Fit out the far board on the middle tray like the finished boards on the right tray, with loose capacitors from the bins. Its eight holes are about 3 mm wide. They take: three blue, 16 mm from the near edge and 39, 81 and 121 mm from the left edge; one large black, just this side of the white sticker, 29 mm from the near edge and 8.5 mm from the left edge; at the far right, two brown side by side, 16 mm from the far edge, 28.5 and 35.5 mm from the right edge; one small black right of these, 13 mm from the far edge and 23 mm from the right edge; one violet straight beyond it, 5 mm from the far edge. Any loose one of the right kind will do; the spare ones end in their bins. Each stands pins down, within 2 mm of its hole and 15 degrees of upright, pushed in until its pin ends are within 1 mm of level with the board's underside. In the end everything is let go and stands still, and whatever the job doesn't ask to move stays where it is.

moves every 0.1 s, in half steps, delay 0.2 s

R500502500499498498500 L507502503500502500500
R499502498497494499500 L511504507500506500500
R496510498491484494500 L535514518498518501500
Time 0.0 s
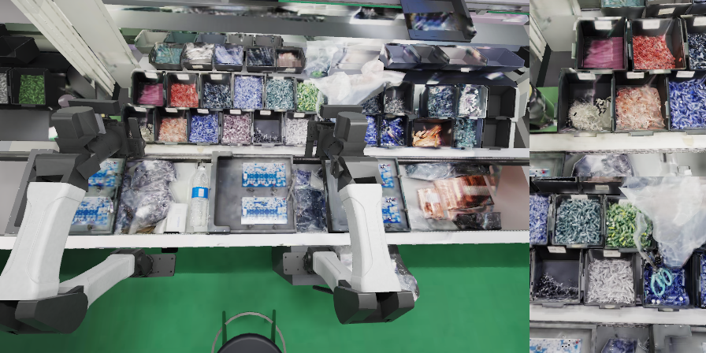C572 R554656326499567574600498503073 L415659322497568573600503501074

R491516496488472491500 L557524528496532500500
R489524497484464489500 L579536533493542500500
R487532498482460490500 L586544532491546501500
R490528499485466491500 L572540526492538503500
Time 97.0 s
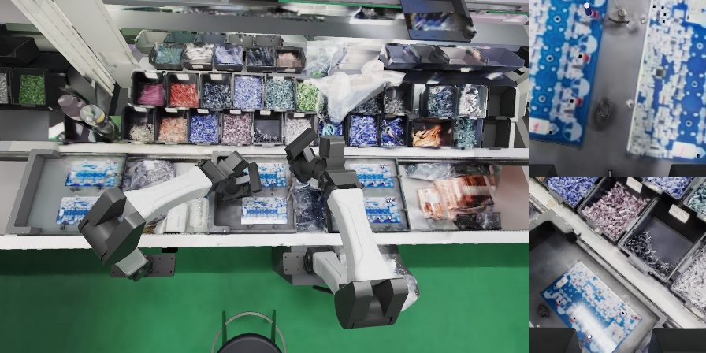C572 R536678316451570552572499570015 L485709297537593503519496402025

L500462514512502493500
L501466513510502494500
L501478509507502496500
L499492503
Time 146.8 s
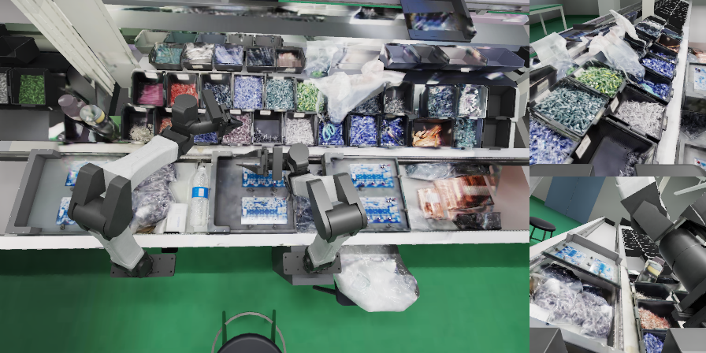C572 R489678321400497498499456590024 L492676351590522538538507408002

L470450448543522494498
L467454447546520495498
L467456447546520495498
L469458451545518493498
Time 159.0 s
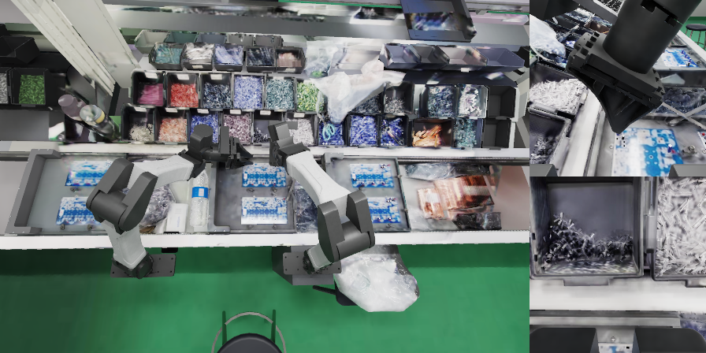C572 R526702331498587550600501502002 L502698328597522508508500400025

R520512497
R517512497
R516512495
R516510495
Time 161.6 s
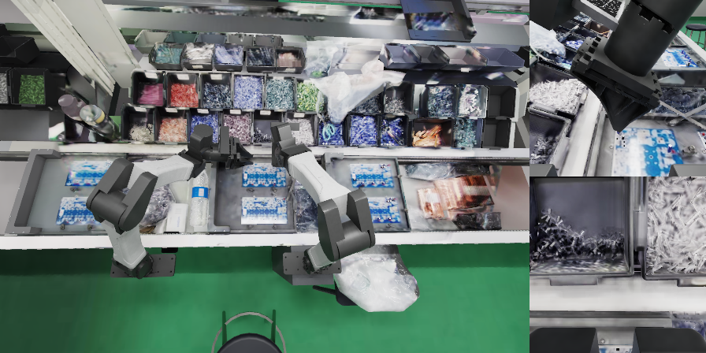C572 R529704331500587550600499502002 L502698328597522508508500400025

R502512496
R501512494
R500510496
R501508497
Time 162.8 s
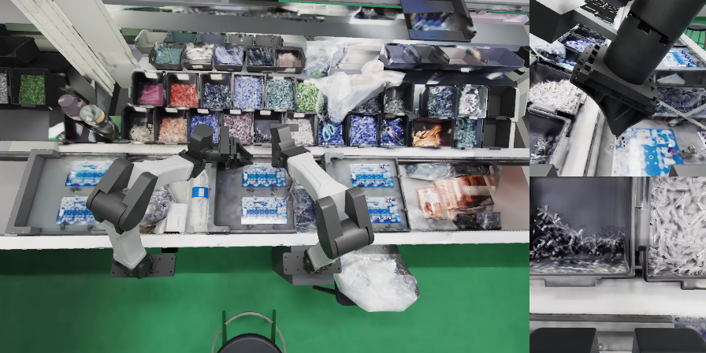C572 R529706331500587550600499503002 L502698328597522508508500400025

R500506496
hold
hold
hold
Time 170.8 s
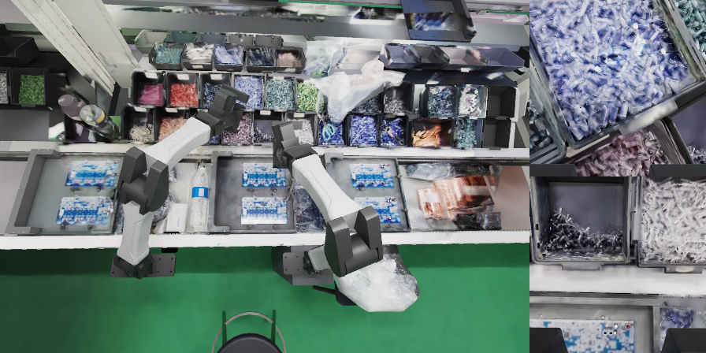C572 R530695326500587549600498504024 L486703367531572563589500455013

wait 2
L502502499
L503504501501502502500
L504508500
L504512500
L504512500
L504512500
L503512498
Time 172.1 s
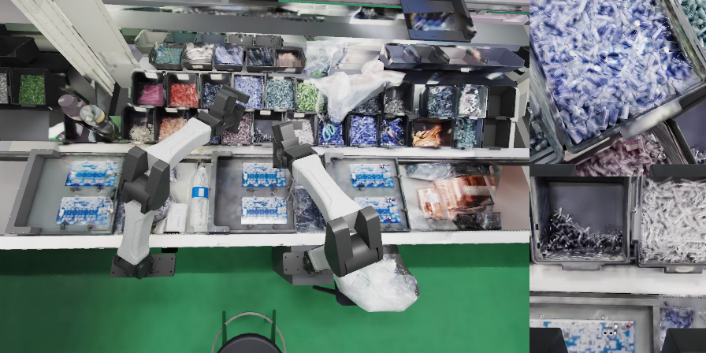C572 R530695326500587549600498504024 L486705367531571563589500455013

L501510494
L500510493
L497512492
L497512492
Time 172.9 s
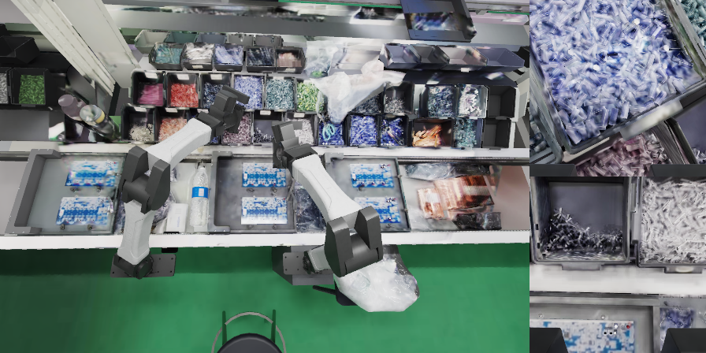C572 R530695326500587549600498504024 L486705368531571563589501455013

L495506496
L495506496
L497506495
L497506495
L498506497
L497506495
L498506497
L497506495
L498504497
L496504498
L496498498
L497492499
L498488497
L498482497
L496480493
L496480490
L496480490
L495480491
L493480493
L493480493
L497480495
L499480498
L501480502
L502482503
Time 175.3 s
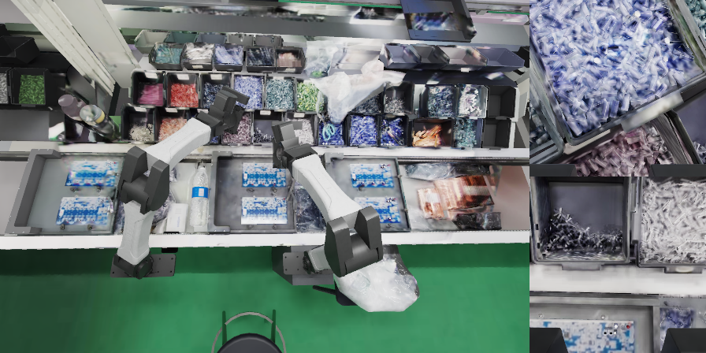C572 R530695326500587549600498504024 L485705366530573562589501455013

L503482505
L503482505
L504482507
L506484506
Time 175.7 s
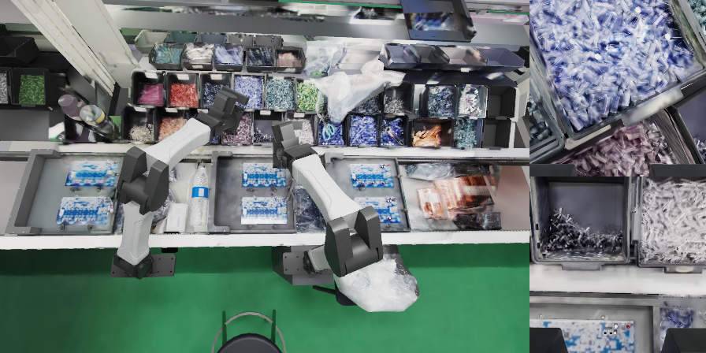C572 R530695326500587549600498504024 L485705366530573561589501455013

L504486507
L503490505
L503492505
L503492505
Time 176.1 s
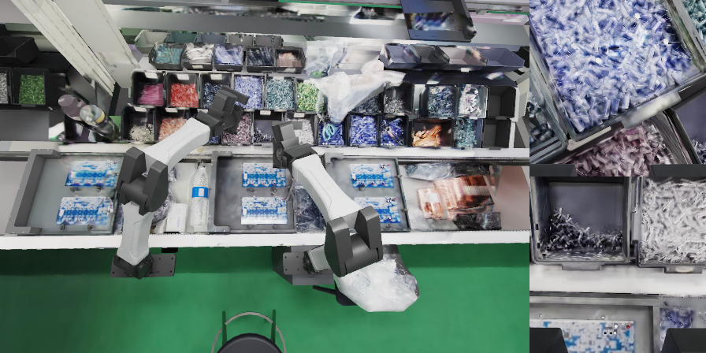C572 R530695326500587549600498504024 L485704366530573562589501455013

L503494505
L505494504
L505494504
L502494503
L502494503
L502494503
L502494503
L502494503
L502494503
L502496503
L502496503
L501496502
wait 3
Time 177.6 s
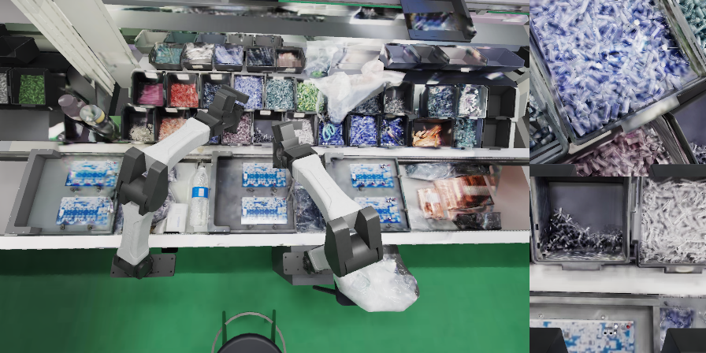C572 R530695326500587549600498504024 L485703366531572563589501455013

L502500499
hold
L502506499
L502510499499498498500
L502514499
L500522496
L500524496
L497530492
L496532490493498500500
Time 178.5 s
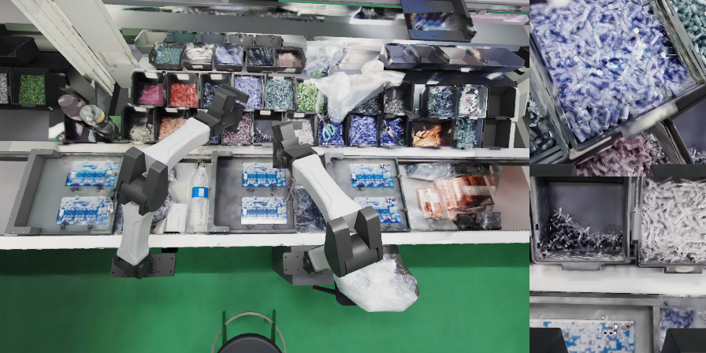C572 R530695326500587549600498504024 L486703367531570564589501455013

L495532489493498500500
L496534486491498501500
L496536486492498503500
L496536486492500503500
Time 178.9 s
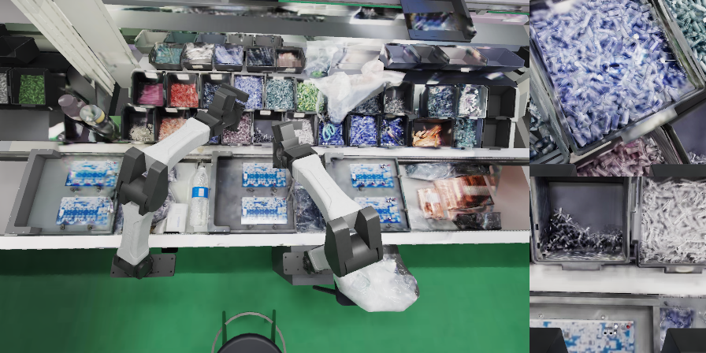C572 R530695326500587549600498504024 L486702368532569565589501455013

L493536485492500503500
L493536485492500503500
L495534484490500504500
L496526490492500503500
L499520494
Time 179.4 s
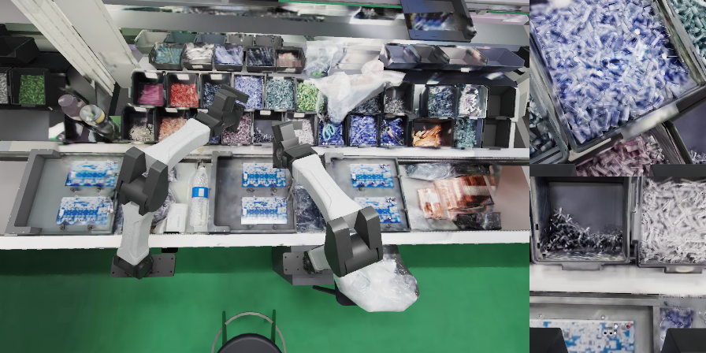C572 R530695326500587549600498504024 L486703367532570564590500456013

L500518496
L498518497
L498516497
L499516498
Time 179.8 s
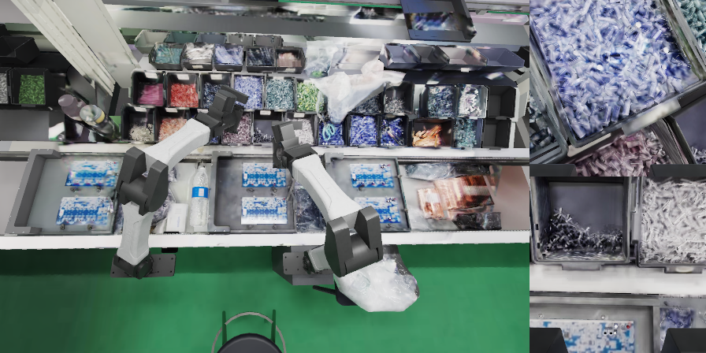C572 R530695326500587549600498504024 L485704367531571564590500456013

L499516498
L499512498
L500504500
hold
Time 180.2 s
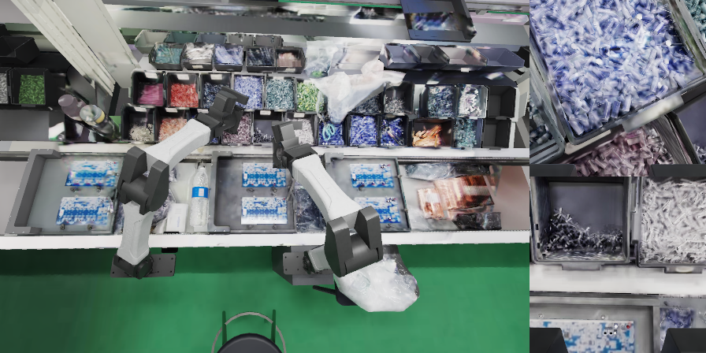C572 R530695326500587549600498504024 L485705366531571563590500456013

L500504500
L500504500
hold
L502504499
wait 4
L500504500500500500487
L500504500500500500487
L502504499
L502504499
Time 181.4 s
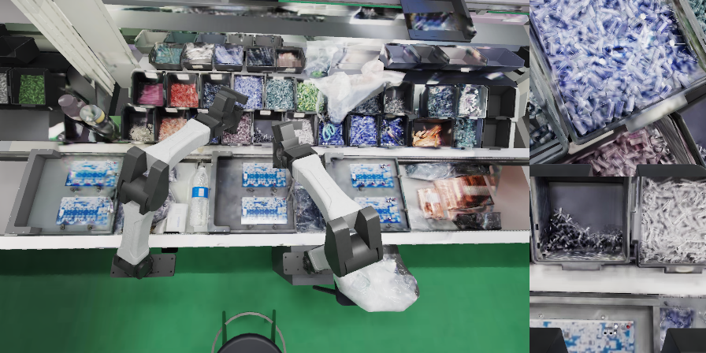C572 R530695326500587549600498504024 L485705367530571563590501456003

L502504499
L502504499
L502504499
L502504499
L502504499
L502504499
L502504499
L502504499
L502504499
L502504499
L502504499
L502504499
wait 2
R498500501502498499500 L501502497
R496502505503498498500 L499500498
R487504513513490490500 L499484498
R478506521521482485500 L499466498
R474510516524478478500 L498438497502500499497
R482518504523478472500 L498408497
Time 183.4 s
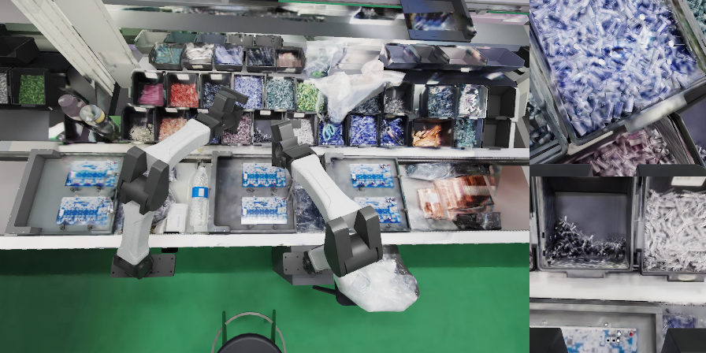C572 R528693329499584555600497506024 L485705367530572563590500456003

R493520497516484473500 L498400501510500496497
R490512499521484473500 L500382504510498494497
R486508504527482471500 L503364501511498491497
R477502500532480468500 L515360498504496483497
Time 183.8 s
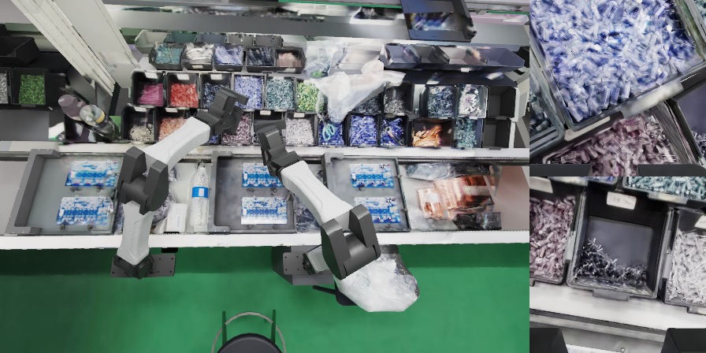C572 R521693333498575567598487517024 L484706363529577557589499455003

R475500494533480466500 L526362496501494476497
R477492489536484466500 L537374487493492469497
R479488485536486466500 L539396476483490466497
R481482474538490467500 L540408470478488464497
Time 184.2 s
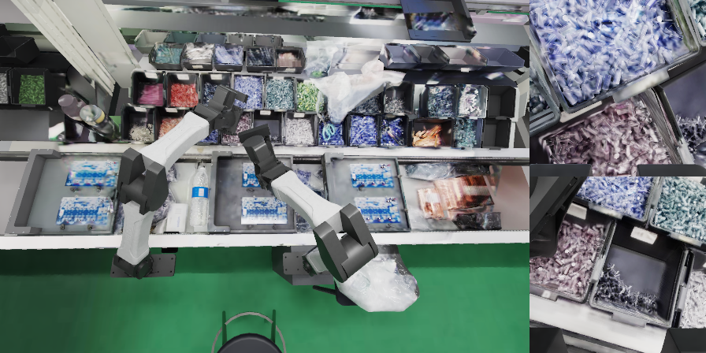C572 R513691336496559581593474524024 L485701358530582548590492457003

R484478467538492467500 L541422468474486466497
R488474454541494468500 L539432464471486469497
R492466446542498469500 L536442463468484471497
R503466440539502471500 L533444463466484472497
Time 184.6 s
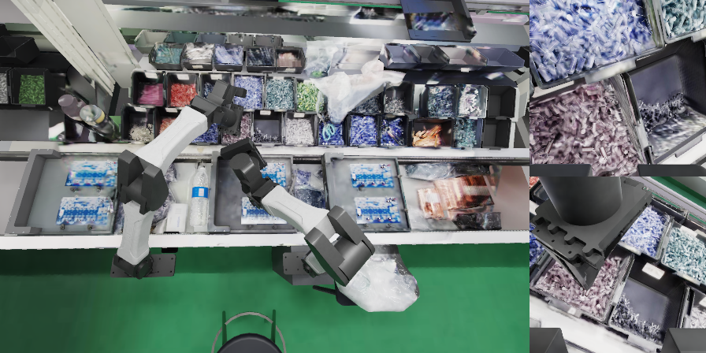C572 R504687333492538592588459524024 L490695350540585534589473464003

R511466439535506473500 L533440463465484474497
R523478462524510478500 L532432464465482474497
R530492484513512480500 L531428467468482475497
R530502495507510484500 L524432485481486481497
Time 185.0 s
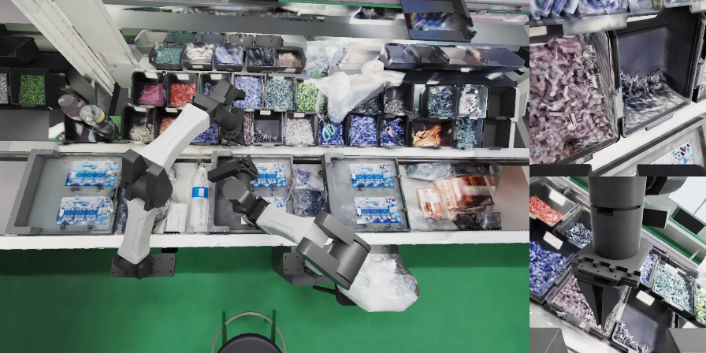C572 R498680325490515598584448517024 L494693340546587514588457480003

R526512496500506486500 L520434487484486482497
R523516495498504489500 L517436489484486486497
R518514496497504492500 L512438485483486487497
R516516495497502492500 L509444499494490490497
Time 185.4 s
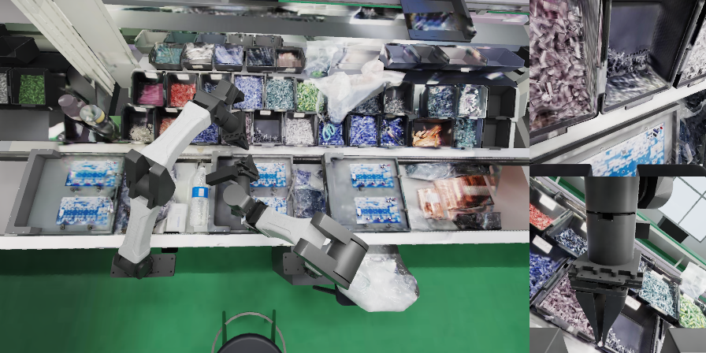C572 R499677325494510599582444511024 L498690334552585501585448495003

R516514495499502494500 L507446500496490490497
R514512496499502494500 L506446501496490490497
R508506497 L503446501495490491497
R503502501 L503448501496492493497
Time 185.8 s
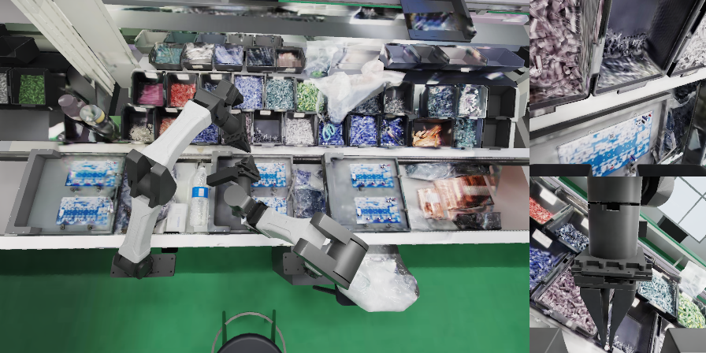C572 R500679324494511599580441511024 L500687331555583494583445505003

L500456507500492493497
L498466513504492495497
L495470515507494496497
L492472514508494497497
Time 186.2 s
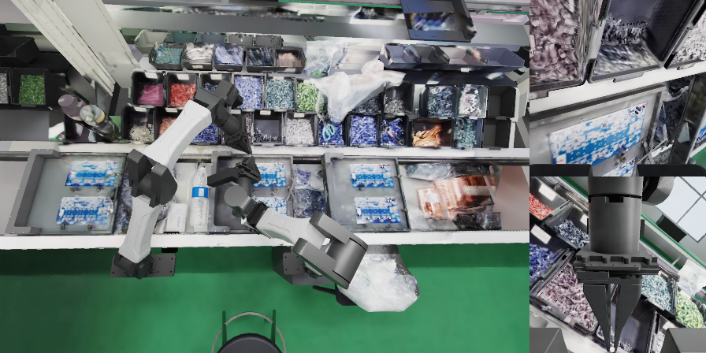C572 R501679324495511599580441511024 L501685329558581490582444511003

L491474512509496499497
L490476511507496500497
L490474511507496500497
L490474511507496500497
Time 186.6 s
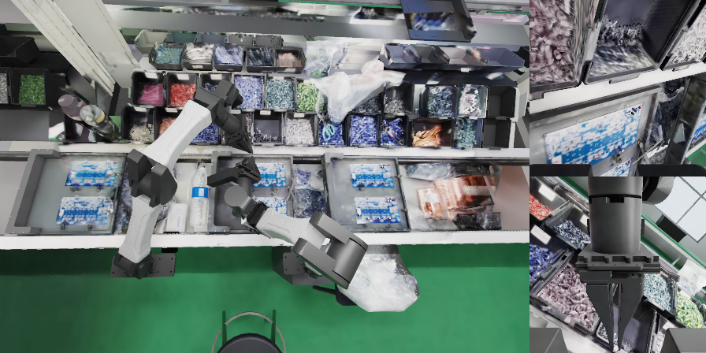C572 R501679324495511599580441511024 L502685329559580490581442512003

L490476511507496500497
L493476507507498500497
L496476505507498500497
L498476504507500500497
L498476504507500500497
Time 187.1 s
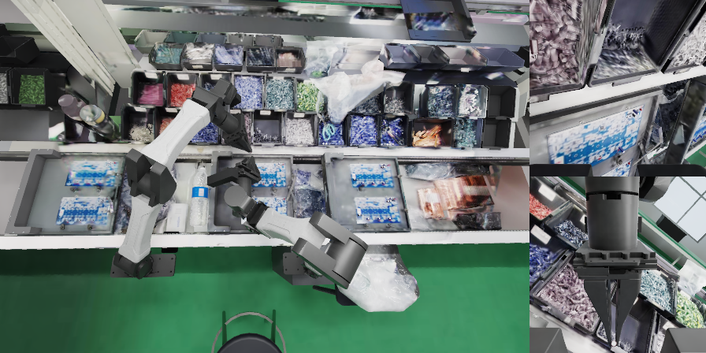C572 R501679324495511599580441511024 L501685330559580491581442513003

L499476503506500499497
L501476506508500497497
L502478503508500497497
L502486503
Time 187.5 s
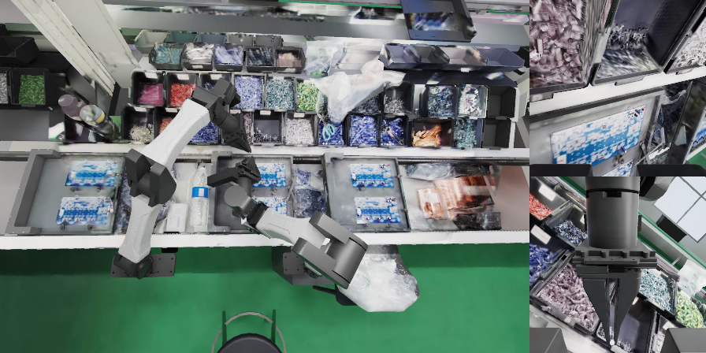C572 R501679324495511599580441511024 L500684330558581491581443513003

L501496502
L503506501
L503510501
L502510499
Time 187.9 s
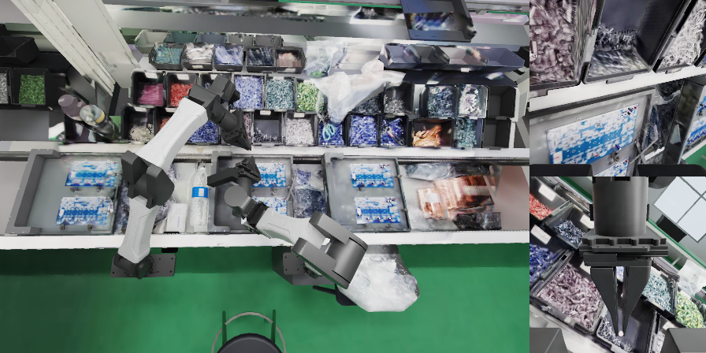C572 R501679324495511599580441511024 L500681330559581494581442512003

L501510497
L501510497
L500510496
L500510496
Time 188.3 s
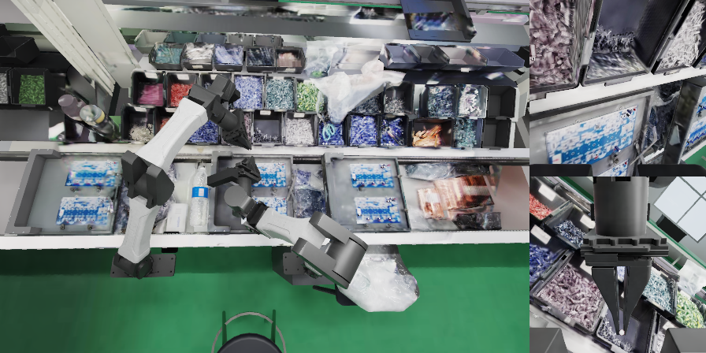C572 R501679324495511599580441511024 L500681331559580495580442511003

L500510496
L498508497
L498510497
L498508497
L499508498
L500504500
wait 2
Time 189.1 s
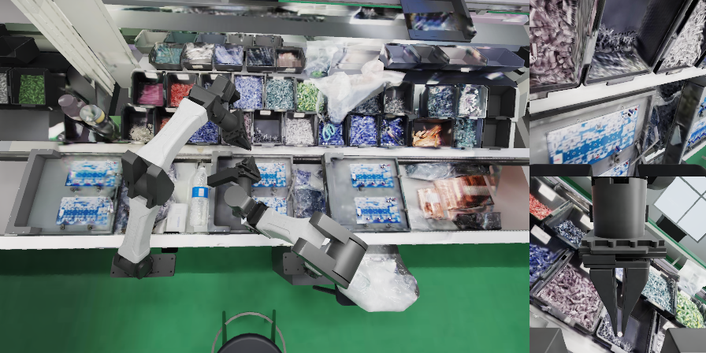C572 R501679324495511599580441511024 L500681331559581494581442512003

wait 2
R501500502
R500500504
R500500514
R498498520
R494496518
R488490519
R483486522505496504500
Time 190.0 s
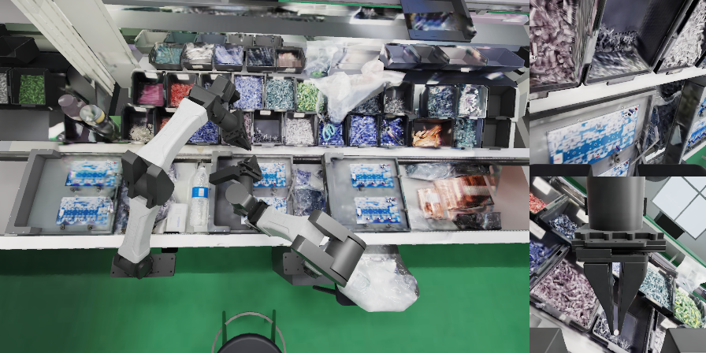C572 R503681326497512599579440509024 L500681331559581494581442512003

R483484525505496504500
R480482522504496502500
R479478520504496502500
R480478522505494504500
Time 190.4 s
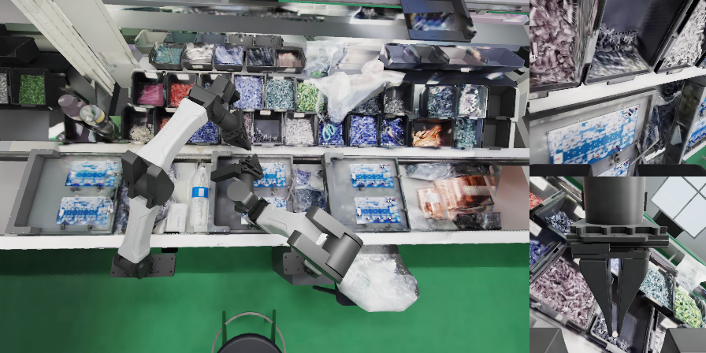C572 R504682328498512599579440509024 L500681330559581494581442512003

R481480519505494504500
R483482515503496505500
R480482510502496503500
R480480510502496503500
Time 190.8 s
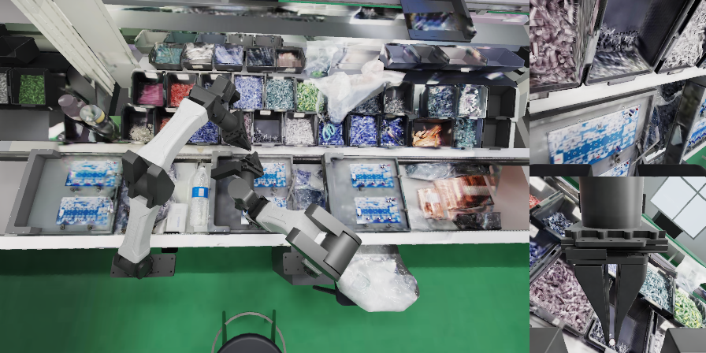C572 R504682329498512599579440509024 L500682331559581494581442512003

R480480510503496505500
R482480509503496505500
R485484507
R490490504
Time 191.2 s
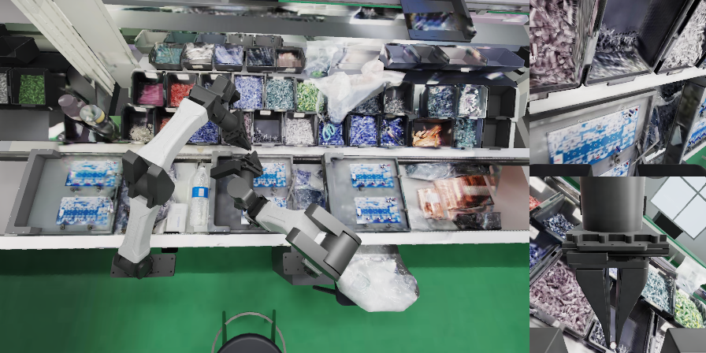C572 R503681330498511599580440509024 L500682331559581494581442512003

R494496501
R498498501
hold
hold
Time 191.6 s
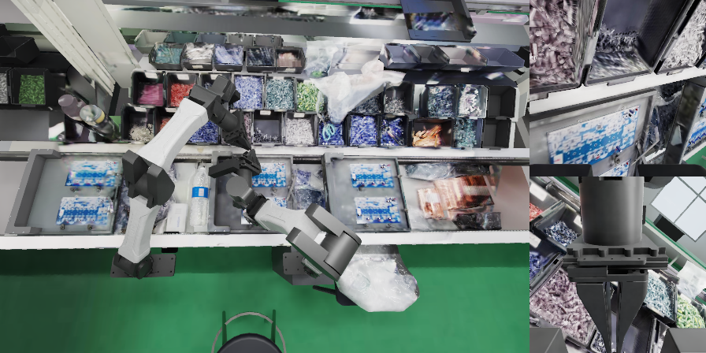C572 R501679331496510599580441509024 L500682331559581494581442512003

R500498500500500500476
R500498500500500500476
R500498500500500500490
hold
hold
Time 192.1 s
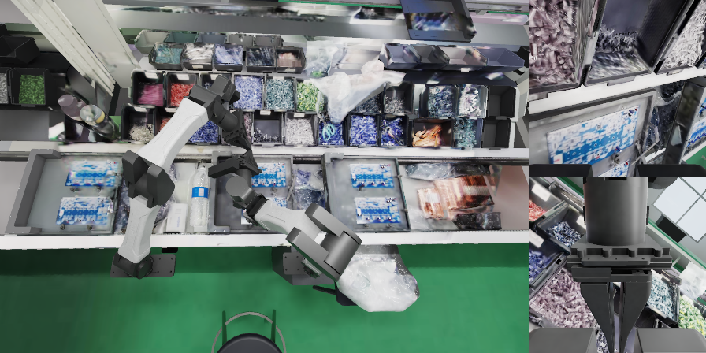C572 R501680331495511599580441510003 L500682331559581494581442512003

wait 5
L499500498500500500521
L499500498500500500521
L499500498498500501517
hold
hold
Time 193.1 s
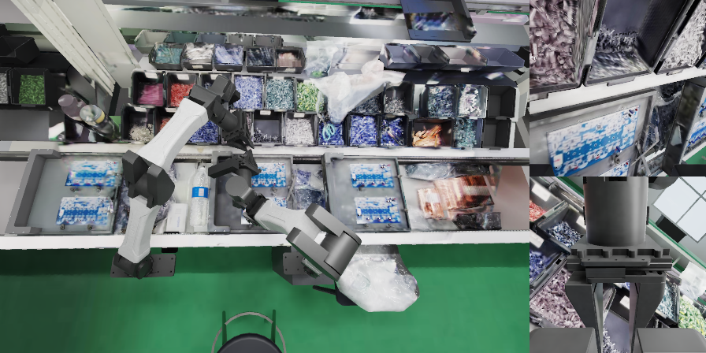C572 R501680331495511599580441510003 L500682331559581494581442512025

hold
hold
hold
R501498497
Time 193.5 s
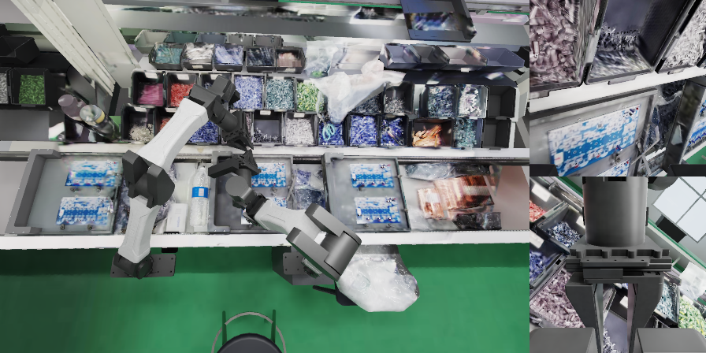C572 R501680331495511599580441510003 L500682330558581493581443512024

R499494494 L500498500
R495490489 L498496501
R495488489496500505496 L496494500
R497488492492500510496 L493490500
